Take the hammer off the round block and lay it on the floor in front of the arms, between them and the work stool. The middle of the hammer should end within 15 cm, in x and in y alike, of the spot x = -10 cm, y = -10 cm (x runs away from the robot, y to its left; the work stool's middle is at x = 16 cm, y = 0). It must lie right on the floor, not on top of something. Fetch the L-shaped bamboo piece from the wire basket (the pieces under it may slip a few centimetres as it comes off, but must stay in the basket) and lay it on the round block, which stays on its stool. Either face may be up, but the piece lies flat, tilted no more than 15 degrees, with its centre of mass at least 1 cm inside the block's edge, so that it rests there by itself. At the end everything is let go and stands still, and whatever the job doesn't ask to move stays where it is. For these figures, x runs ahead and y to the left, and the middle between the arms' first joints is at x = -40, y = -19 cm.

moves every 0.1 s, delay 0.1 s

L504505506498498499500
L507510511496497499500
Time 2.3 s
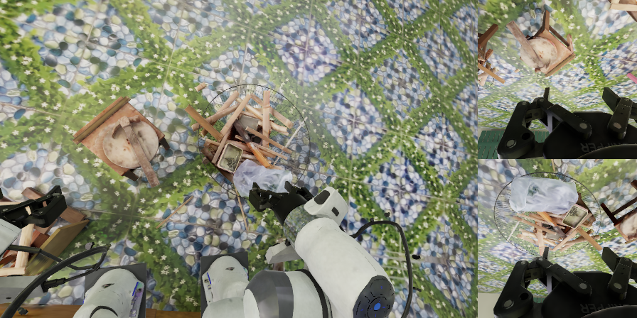C573 R558635254498588547400501496088e549590104 L429630250495586551400498494088e450590100

L516522524492493497500
L523530536489490496500
L532540550484487495494
L538546561481485493494
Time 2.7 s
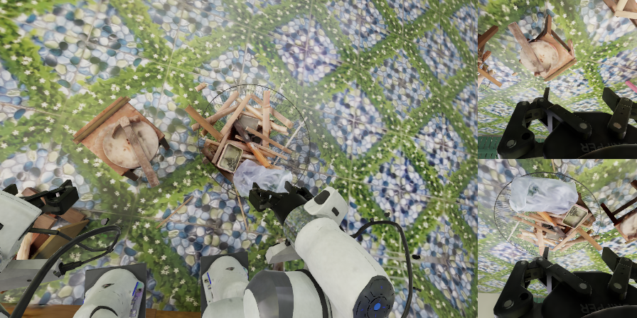C573 R558635254498588547400501496088e549590104 L432637254494589545401499488088e450585107

L541549570479484492492
L543551575478484492500
L542553576478483492495
L542554576478483491500
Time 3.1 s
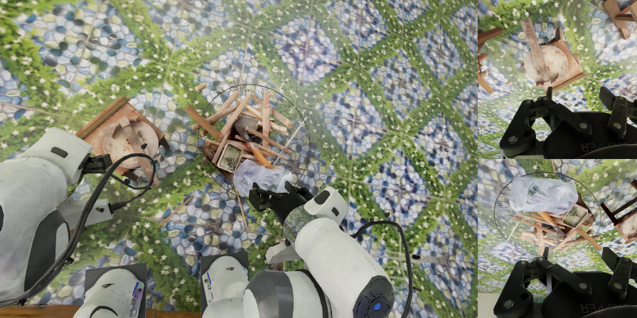C573 R558635254498588547400501496088e549590104 L443652269493596526404500473080e451569134

L537558567480484492494
L532561559482486492500
L523561544487489494494
L517560531490491495500
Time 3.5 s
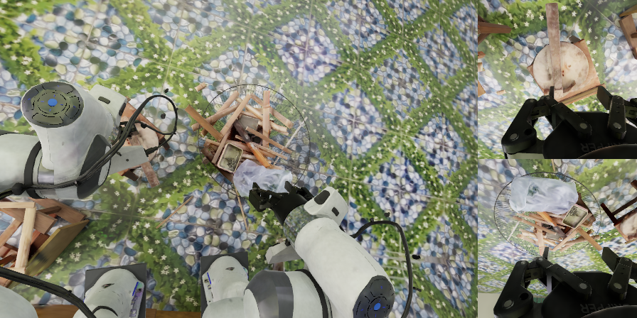C573 R558635254498588547400501496088e549590104 L454671286497600507408500460074e450564169

L511546520495494497500
L507534512498496498500
L505515508500497499500
L503502506
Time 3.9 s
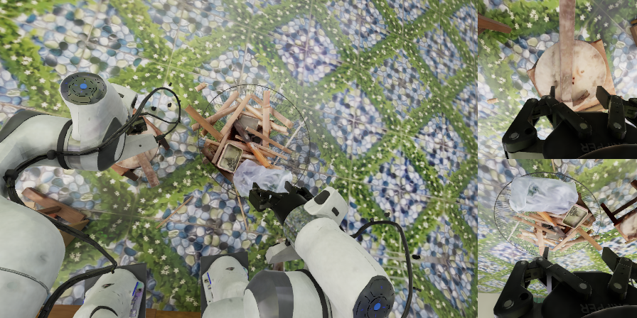C573 R558635254498588547400501496088e549590104 L457688291499600499410499456071e449567186

L503495505
L502493505
L502493505
L502494504
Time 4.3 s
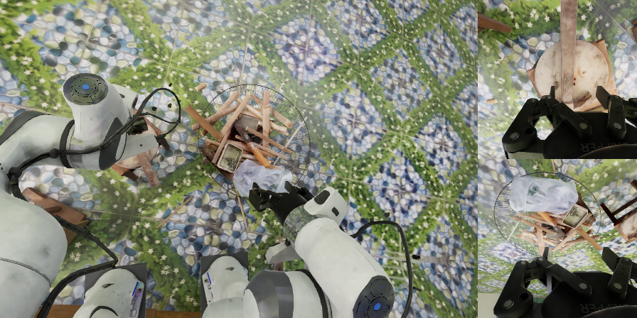C573 R558635254498588547400501496088e549590104 L457689292500600499411499455071e449568188

L502494504
L502494504
L502494504
L502494504
L502494504
L502494503
L502495503
L501496501
L501497500
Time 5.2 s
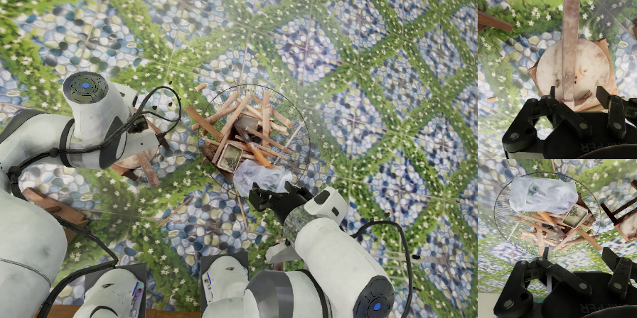C573 R558635254498588547400501496088e549590104 L457688293500600500411499454071e449568188

L500498500
L500498500
L500498500
L500498500
L500498500
L500498500
L500498499
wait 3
R497501504500498500500 L500508499
R494503508499496500500 L500517499
R488505517499493500500 L501533499500501500495
R483508525498490500500 L501549500500501500495
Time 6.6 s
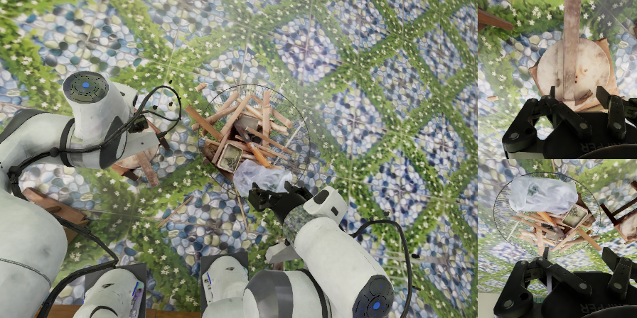C573 R557636255498588547400501493088e550589106 L458689293500600500411500454071e448568189

R477511536497486500500 L501553500500502500494
R472512544496483500500 L500550500
R468512553495480500495 L499541501
R465513558495478500495 L498532501
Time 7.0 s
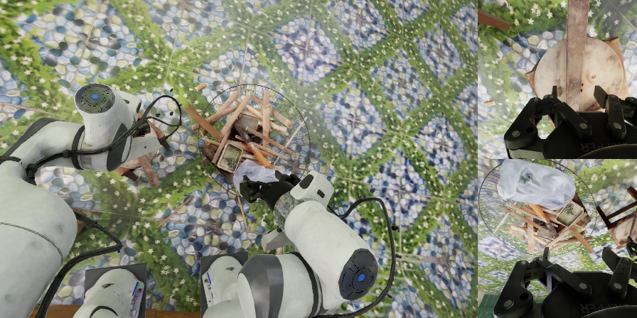C573 R551640262494589545402503481088e555583113 L458701293501600500411501454065e448570194

R463514562494477499493 L498521500
R463515563494477499500 L497513500
R463515564495477499500 L497508499500501501460
R464514564495477499500 L497506499500501501460
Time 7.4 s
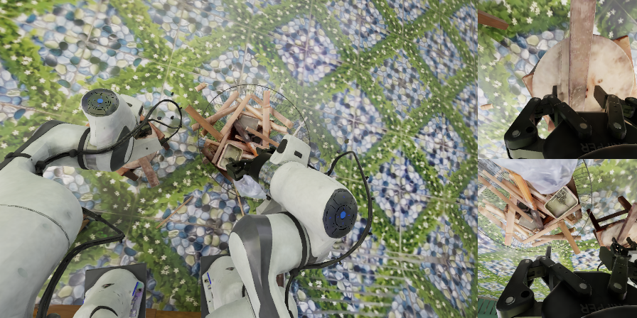C573 R540645276485591539409503458081e560571133 L459706293501600499411501455064e448572198

R464514563495478499500 L497506499500501502460
R464513563495478499500 L497506499500501502460
R464514563496478499494 L497506499500501501467
R463515562495478498494 L497506499500501501472
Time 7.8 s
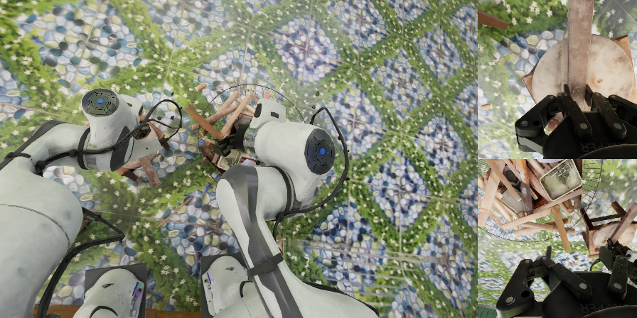C573 R529650294477593530423501436080e557565160 L459706293501600500411501455029e448572198

R465521557495479498493 L497506499500501501472
R465525553495481498500 L497506499500501501472
R469532546496485499500 L497497499
R472537539497488499500 L497489499
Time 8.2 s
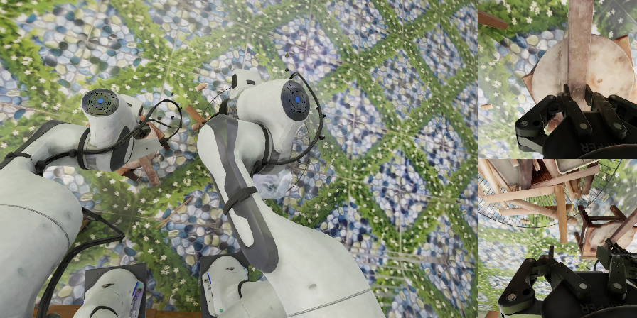C573 R520657307474594523435501424073e549564178 L459706293501600500411501455029e448572198

R478536529497492500500 L497471499
R482533522498495500500 L497453499
R486524517 L497443500
R488516513 L498438501
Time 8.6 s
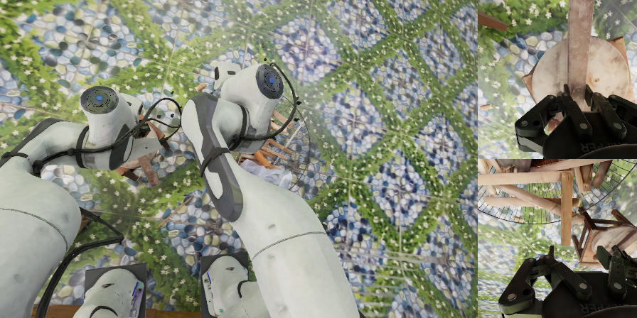C573 R514669314474595517442499419073e541568191 L458703293500600498411499455029e448571196

R491507510 L500452500
R493500508 L501468499
R494496507 L502483499
R494495506 L503491499
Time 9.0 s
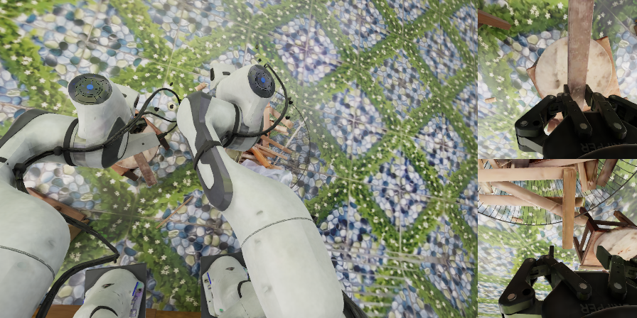C573 R513673316475595517442499418073e539569194 L457691293499600499411499454029e448568190

R494496506 L503493499
R495497505 L503493500
R495497505 L503493500
R495497505 L503493500
R495497505 L503493500
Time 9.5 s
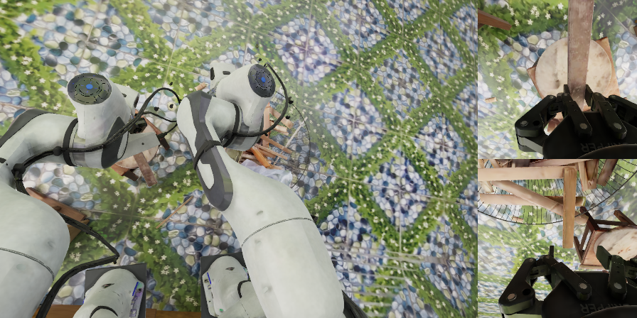C573 R513673316475595517442499418073e539569194 L457691293499600499411499454029e448568190

R495497505 L503493500
R495497505 L502493500
R497499504 L501493500
R498500503 L501494500
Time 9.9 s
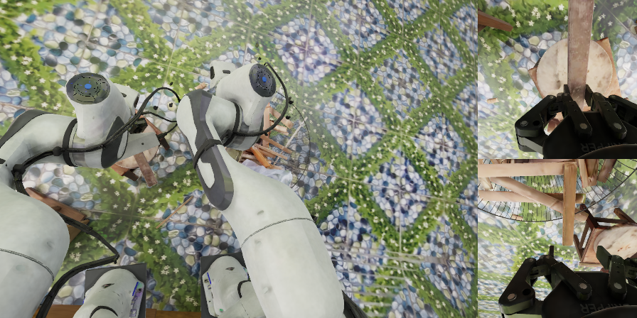C573 R512672317473595518442499418073e539569194 L458690293500600499411500455029e448568189

R499501502 L500496500
hold
hold
hold
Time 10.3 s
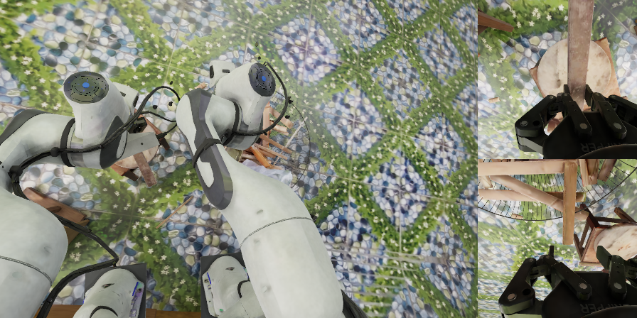C573 R512672317473595518442499418073e539569195 L458689293500600500410500455029e449568188

hold
hold
hold
hold
hold
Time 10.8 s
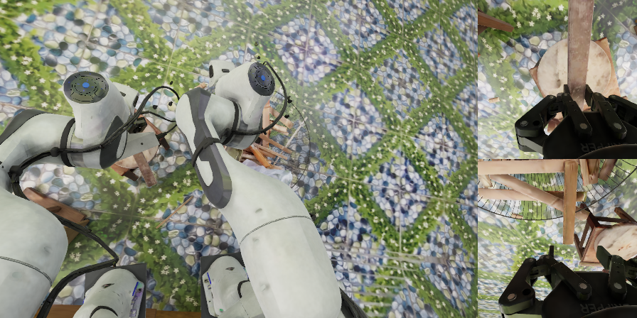C573 R511672317473595518442499418073e539569195 L458689293500600500410500455029e449568188

hold
R499507500500500500495 L503501493500496500490
R497514502500500500495 L507501485500494500490
R494525504500500500494 L512501471500488501490
R492533506 L516500459501484501490
R493533506 L515498458501484501490
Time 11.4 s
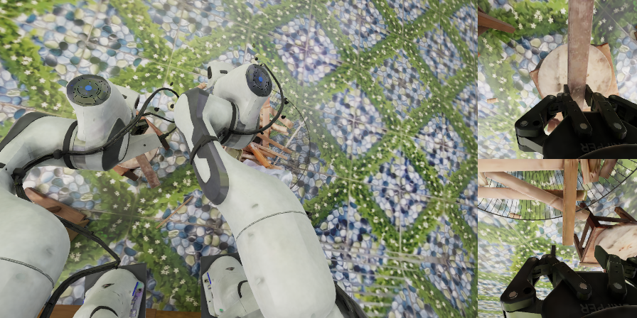C573 R510675318472594517443498418067e538570197 L460690290501600498413500451029e449567187

R494532506 L516495454502483501490
R494529506 L515495453503482501490
R494526507 L515496451504481502490
R495521507 L516497449504480502490
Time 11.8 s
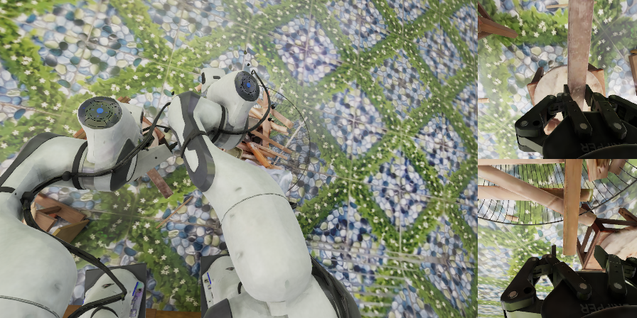C573 R507686319473595517443498418067e534573202 L465690278501600497422499438029e451565178

R496517506 L517497448504480502490
R497514506 L516496449503480501490
R498511505 L515497450504479501490
R498510505 L514498451504479502490
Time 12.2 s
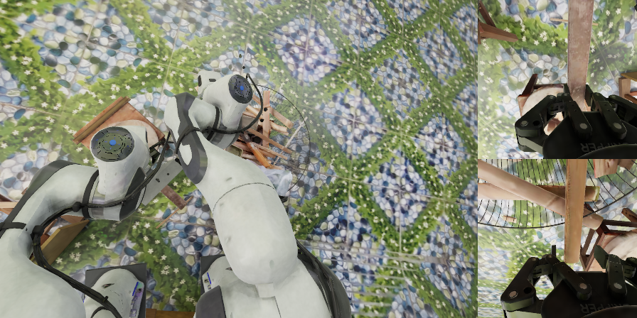C573 R506692320473595517443498418067e532576205 L471690264501600496434498425029e452564166

R498509504 L513499454504480502490
R499506504 L513505455504479502490
R500503503 L513510456504477502490
R500501502 L509511465504480502490
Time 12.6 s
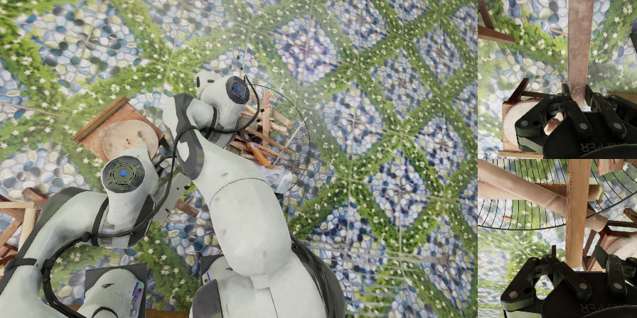C573 R505695321473595517443498418067e531577207 L477691250501600496450497414029e453564155

R501499502501500500460 L507519469504479502490
R501499502501500500460 L505526473504478502490
R501499501501500500460 L503524479504481502490
R501499501501500500460 L502531484503481502490
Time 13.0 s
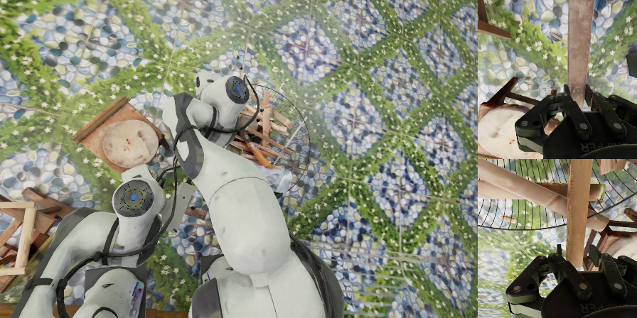C573 R505695321473595517443498418043e531577208 L480697241501600497468498405029e454564149

R501499501501500500465 L502537489503481502490
R500499501501500500472 L502542492502481501490
R500499501501500500472 L502550495501482501490
R500499501501500500472 L501554498500482501490
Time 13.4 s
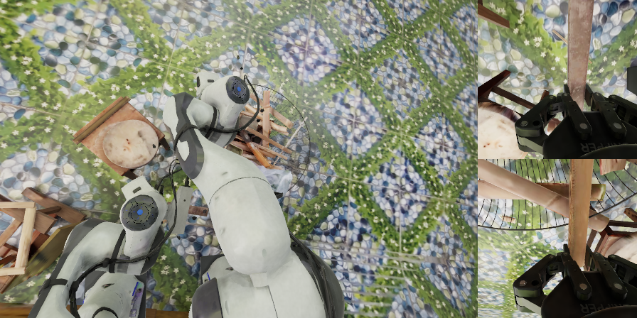C573 R505695321473595517443498418028e531577208 L481706237500600500484500401029e455564153

L500557501500482500490
L500545501499487500490
L501545502499487500490
L501546503499486500490
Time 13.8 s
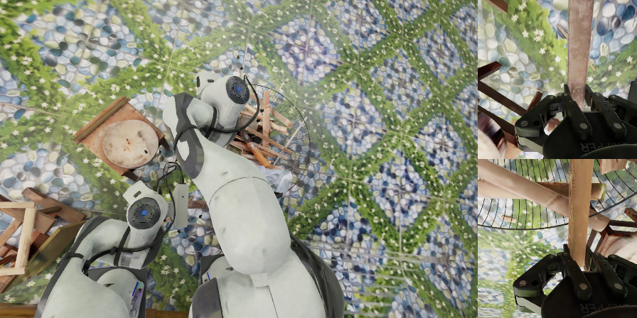C573 R505695322472595517443498418028e531577208 L480720236499600500500500400029e457565170

L503549505500484499490
L506540504499487497490
R501496499 L506544504498487496490
R501491499 L506547504498487497490
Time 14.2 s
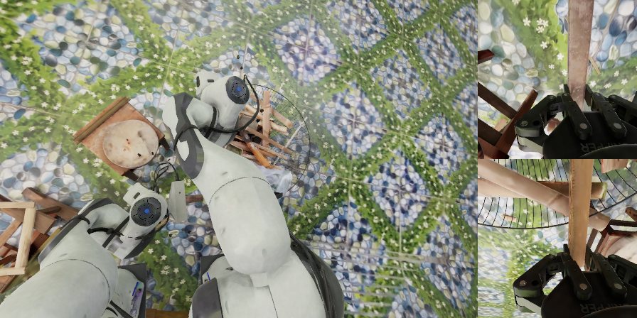C573 R505695322473594518443499418028e531577208 L478731237498600501513501401029e454569189

R501487499 L506551505500485499490
R501487498 L507542502499489499490
R501482497498500498490 L506544502499489500490
R502477495496500496490 L504546503499488499490e535538542
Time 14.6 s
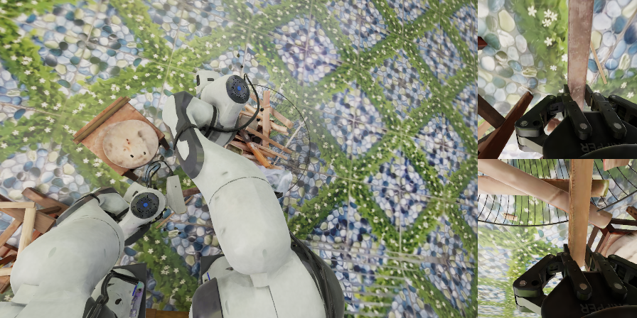C573 R505693323472594519443499418028e531577208 L478743239499600500526500403029e458577204

R503472493495501494490 L500549505500486499490
R504474492495501494490 L499541501500490499490
R504475491494501491490 L499544498499494500490
R504478490492501489490 L500544498499496500490
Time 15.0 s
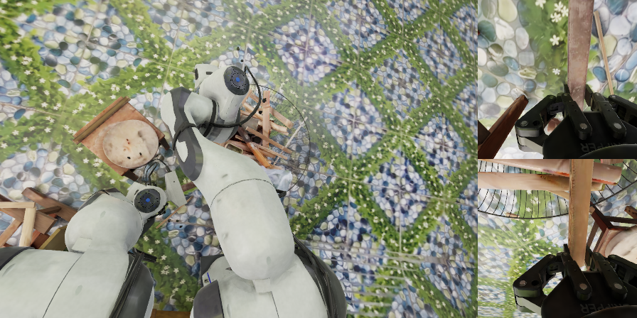C573 R504688324475595517443500418028e532576207 L477754242499600500538500407029e465586215

R504479490491501488490 L500544498500496499490
R504481492492501489490 L501540497500496499490
R506483493493501489490 L502536494500497499490
R508486494493502489490 L502531493
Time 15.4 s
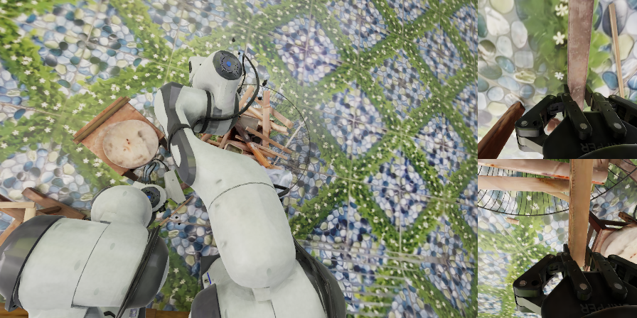C573 R503683322482598510443498418028e531576206 L476766243500600500541500409029e470597223

R509488495494502489490 L503525492
R508490497494502489490 L503520492
R508493498495502489490 L503516491
R508494499495502490490 L503514491
